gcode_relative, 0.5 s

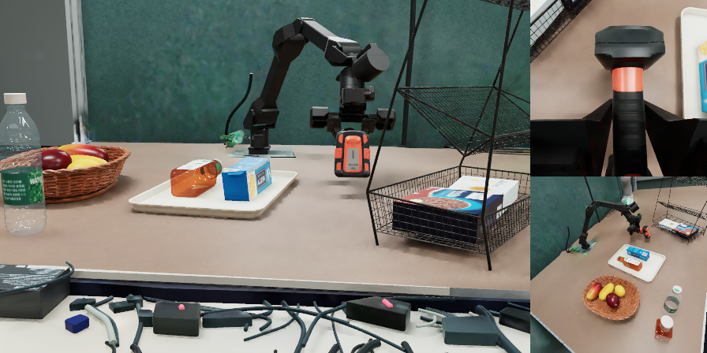R 470 253 91, 55 -2 -83, 0 -100 2, 29. Camera 1682 181 270, -98 -10 -20, -10 100 0

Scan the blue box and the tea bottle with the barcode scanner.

G91 G1 X35.1 Y-177.4 Z74.0 A0.1 B0.6 C-7.2 S0.0
